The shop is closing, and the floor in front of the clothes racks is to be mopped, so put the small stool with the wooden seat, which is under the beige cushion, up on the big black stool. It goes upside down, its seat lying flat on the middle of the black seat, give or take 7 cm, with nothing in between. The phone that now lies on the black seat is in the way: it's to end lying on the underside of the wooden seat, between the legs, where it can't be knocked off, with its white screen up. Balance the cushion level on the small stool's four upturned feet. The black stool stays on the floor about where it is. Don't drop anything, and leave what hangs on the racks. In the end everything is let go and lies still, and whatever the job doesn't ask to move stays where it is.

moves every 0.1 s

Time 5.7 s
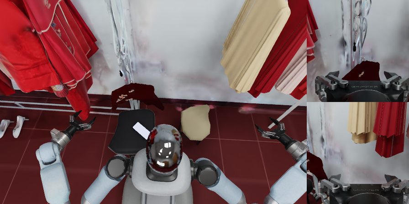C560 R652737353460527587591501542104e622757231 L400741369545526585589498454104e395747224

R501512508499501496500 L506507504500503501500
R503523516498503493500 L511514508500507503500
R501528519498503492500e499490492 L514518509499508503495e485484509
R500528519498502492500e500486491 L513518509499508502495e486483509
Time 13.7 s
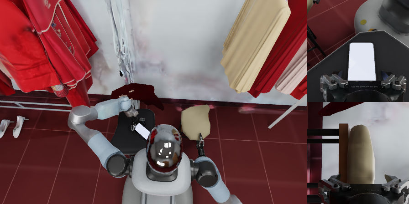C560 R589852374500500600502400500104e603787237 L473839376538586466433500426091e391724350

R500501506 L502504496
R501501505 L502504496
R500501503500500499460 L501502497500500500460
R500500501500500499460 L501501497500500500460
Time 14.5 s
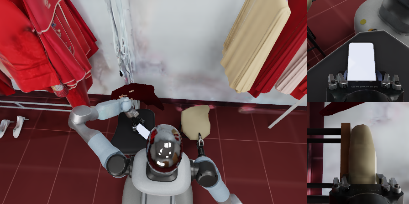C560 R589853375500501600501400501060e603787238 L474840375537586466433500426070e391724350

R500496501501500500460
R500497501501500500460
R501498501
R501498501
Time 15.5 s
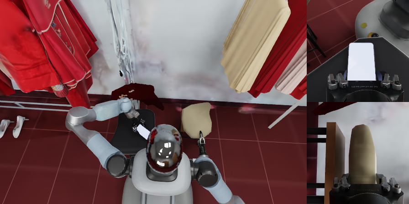C560 R589841376500500600501400500060e608781235 L476835371538587468437499422070e388722347

R490465501501494501490 L515494473500492499490
R487465502502492501490 L517497470500492499490
R483468502502490501490 L515500470500493499490
R482469502502489501490 L513502472499493499490
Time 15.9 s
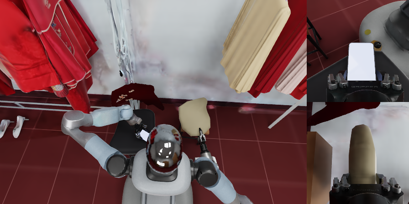C560 R583827377487497599502400497060e615773234 L482835360543587474447500415070e384723342

R482469502502488500490 L509507480499495499490
R482469502502488500490 L505511488
R484472503501490501490 L501511495
R486477502501491501490 L500509499
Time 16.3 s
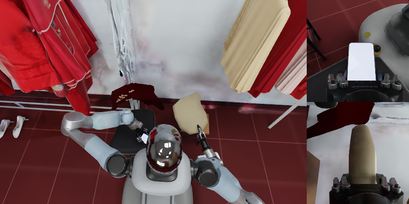C560 R576815378471494596503400495060e623765237 L484839356544586474449500414070e383725341

R488481501501493500490 L500507502
R494489500501496500490 L500504502
R495492500500497501490
R495492500500496501490
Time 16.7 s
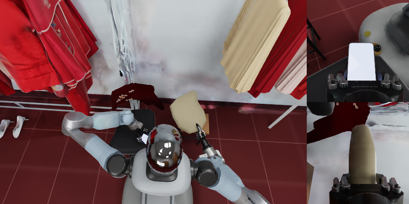C560 R573810378465493593504400494060e626762239 L484840356544586474449500414070e383725342

R494491501500496500490
R496493500500497500490
R497494500
R497495500500498500490
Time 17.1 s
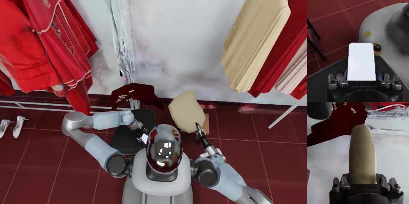C560 R572807379461492592504400493060e627760240 L484840356544586474449500414070e383725342

R497496500
R497496500500498500490
R497496500
R498497500
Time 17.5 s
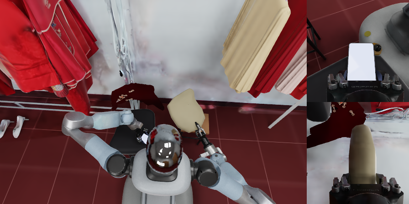C560 R570805379459492591504400493060e628758241 L484840356544586474449500414070e383725342

hold
hold
hold
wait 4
L500500500500499500521
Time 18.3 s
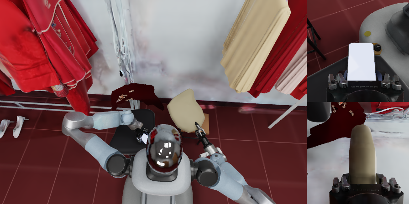C560 R570805379459492591504400493060e628758241 L484840356544586474449500414070e383725342

L500500500500499500521
L500500499500500500518
L500500499500500500506
hold
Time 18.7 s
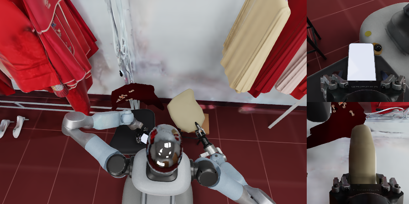C560 R570805379459492591504400493060e628758241 L484840356544586475450500414090e383725341

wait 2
L495490503
L490480506
L489475510
L491474510
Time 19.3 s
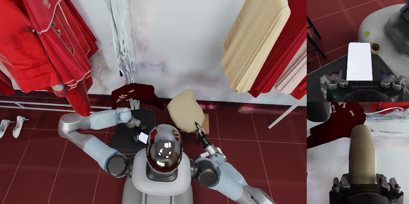C560 R570805379459492591504400493060e628758241 L479834358544586474450499414090e380723338

L505480516507499498500
L519485523514499497500
L523487522516499496506
L523487522517499495506
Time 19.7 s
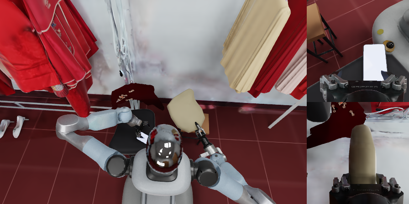C560 R570805379459492591504400493060e628758241 L486828367548588492452518414093e379721335

L522489521517500496507
L522489519517501496500
L521490518516501495505
L521490516515501494500
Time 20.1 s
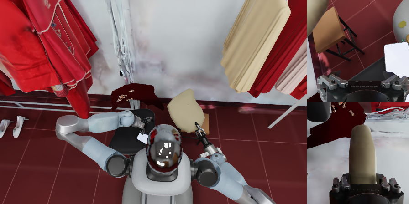C560 R570805379459492591504400493060e628758241 L494824377553583514454543422100e379722335

L519491516516502494500
L517491515516502494500
L516491513515502494500
L515492512514503494500
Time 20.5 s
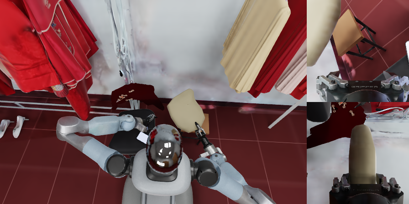C560 R570805379459492591504400493060e628758241 L501819384561572532457564437101e378724335

L514491510514504493500
L514491509514504493500
L512491507513505492500
L512490506513506492500
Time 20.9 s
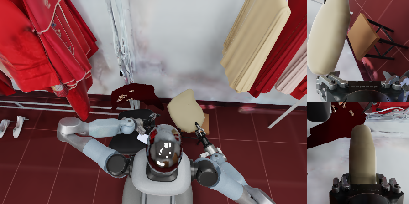C560 R570805379459492591504400493060e628758241 L508814389572556541462581456101e378727334

L509491507512505492500
L509490505512505491500
L508491504511506490500
L507493503510507490500
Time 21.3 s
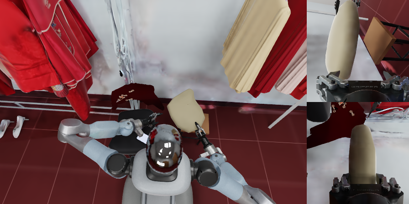C560 R570805379459492591504400493060e628758241 L512808390583537543472593475101e378731334

L506494503510507490500
L508494501509508489500
L507497499508508489500
L506498499508507489500e514507519
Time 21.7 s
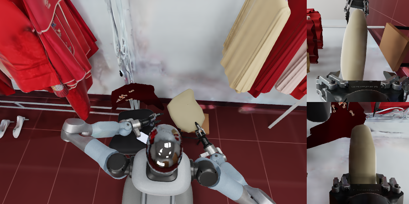C560 R570805379459492591504400493060e628758241 L516804390592515537487599492101e381735337

L504500499506506490500e516504521
L503504497505505493500
L502503498505504494500
L502503497503503495500
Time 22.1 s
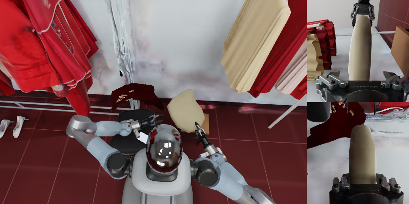C560 R570805379459492591504400493060e628758241 L517803389595502531498600500101e385737343

L501503500e510498512
L502501501e508494510
hold
hold
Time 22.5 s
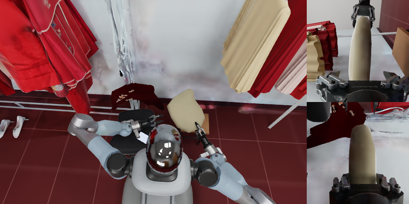C560 R570805379459492591504400493060e628758241 L518804388595500530500600500101e387737346

hold
hold
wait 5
L512500504502501501500
L524499507504501501500
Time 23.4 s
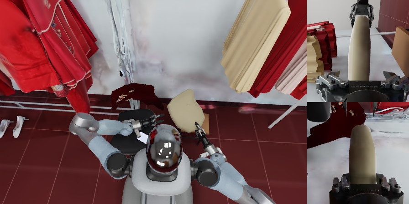C560 R570805379459492591504400493060e628758241 L521804390595501530499600502101e390737348

L531497509505501501500
L530499508504501501500e526499524
L529499508e527497523
L525500507
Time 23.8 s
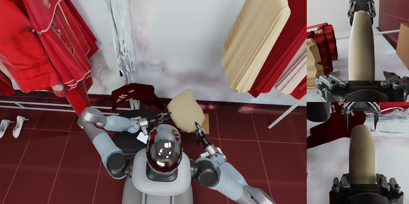C560 R570805379459492591504400493060e628758241 L533803393596500529498600507101e399738357

L517501505
L515500505
L513501504e516496511
L512500503e516494511
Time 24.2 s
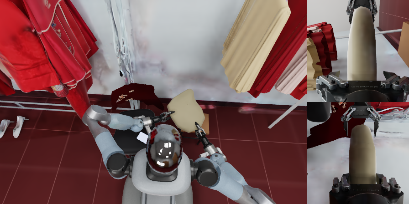C560 R570805379459492591504400493060e628758241 L539803395596500529498600507101e405738361

L509501502
L506500502
L505500502
L506499502
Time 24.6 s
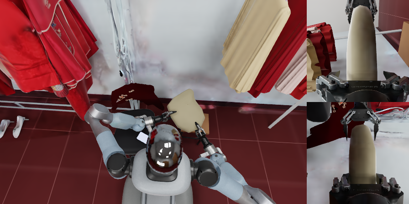C560 R570805379459492591504400493060e628758241 L542804396596500529498600507101e408737363

L506499502e510494506
L506500501e511494507
L505501501
L503501501
